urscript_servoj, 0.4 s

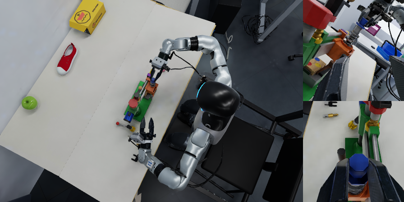R joints -92 -66 68 7 68 19 62, 307 -31 221, -2 88 -48, 100 3 1, 16. L joints 0 95 -22 -11 -112 -5 -63, 240 156 203, 41 -90 13, -76 -26 59, 39. Camera 156 274 1159, 11 -21 -97, -88 -47 0
servoj([-1.6114, -1.1493, 1.1838, 0.1278, 1.1888, 0.3297, 1.0735]) # right
rq_move(205) # right
servoj([-0.0031, 1.6518, -0.3808, -0.2000, -1.9552, -0.0901, -1.1012]) # left
rq_move(131) # left

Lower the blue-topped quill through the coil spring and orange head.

servoj([-1.5779, -1.1350, 1.1954, 0.1270, 1.1636, 0.2890, 1.0606]) # right
rq_move(255) # right
rq_move(127) # left
